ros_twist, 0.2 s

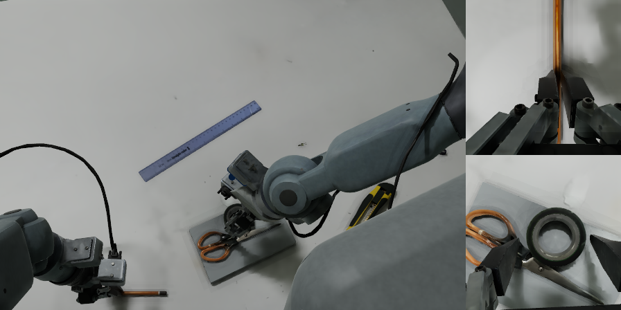R 392 8 42, 31 15 -94, 42 -91 0, 69. L 364 280 16, -15 -31 -94, -90 44 0, 6. Camera 2 215 1124, 42 -21 -88, -44 -90 0

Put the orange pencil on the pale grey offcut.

right_twist: {linear: {x: 0.000, y: 0.001, z: 0.043}, angular: {x: 0.00, y: 0.00, z: 0.00}}
right_gripper: {position: 0.070}
left_twist: {linear: {x: -0.002, y: -0.041, z: 0.118}, angular: {x: 0.04, y: 0.00, z: 0.28}}
left_gripper: {position: 0.000}
